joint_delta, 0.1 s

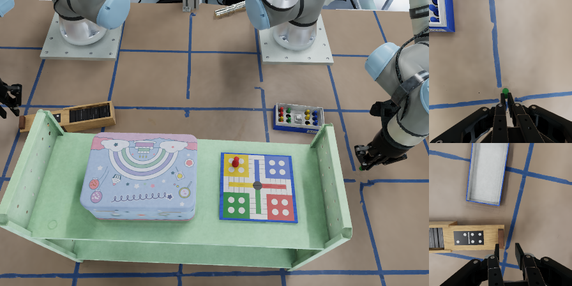R joints 57 -93 131 -129 -90 -46, 398 -470 89, 0 1 -100, 21 -98 0, 30. L joints -63 -108 -114 -46 90 -150, 527 488 50, 0 0 -100, 7 100 0, 8. Camera 889 38 807, -49 5 -87, 1 100 5

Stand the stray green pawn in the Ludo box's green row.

L461620401481501461492
